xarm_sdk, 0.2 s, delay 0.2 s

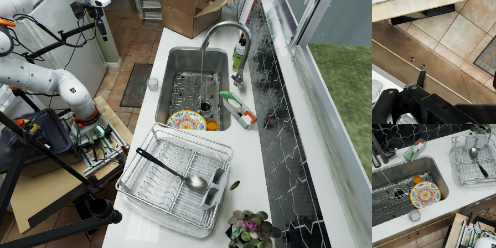R -181 294 243, 5 -6 -100, -98 20 -6, 87. Camera 889 0 849, -44 36 -82, 64 77 -1
arm.set_servo_cartesian([-181.1, 294.4, 243.2, -176.3, -2.9, -101.8])
arm.set_gripper_position(845)

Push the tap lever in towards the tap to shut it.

arm.set_servo_cartesian([-132.8, 321.2, 240.4, -177.5, -0.6, -102.8])
arm.set_gripper_position(462)
